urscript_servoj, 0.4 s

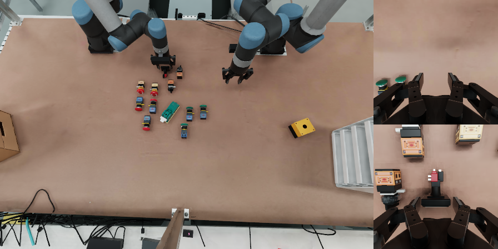R joints -132 -75 132 -147 -90 49, 184 -120 32, 0 -1 -100, -1 -100 1, 61. L joints -236 -90 120 -120 -90 124, 358 238 170, 0 0 -100, 0 100 0, 47. Camera 835 35 937, -31 -2 -95, -2 100 -2
servoj([-2.3012, -1.3082, 2.2969, -2.5598, -1.5742, 0.8466]) # right
rq_move(72) # right
servoj([-4.1169, -1.5751, 2.0942, -2.0897, -1.5673, 2.1696]) # left
rq_move(115) # left

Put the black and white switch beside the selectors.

servoj([-2.3320, -1.4653, 2.2647, -2.3708, -1.5753, 0.8159]) # right
rq_move(70) # right
rq_move(114) # left
